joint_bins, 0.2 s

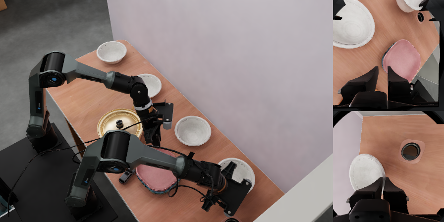R joints -42 115 -82 20 46 23, 376 -410 75, 40 0 -92, -89 -26 -38, 8. L joints -36 110 -76 -25 52 18, 307 -136 86, 2 -42 -91, -62 -72 32, 24. Camera -38 -667 1086, 36 49 -79, 81 -59 0

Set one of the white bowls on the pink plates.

128 127 125 127 132 128 17 129 128 126 128 131 128 64
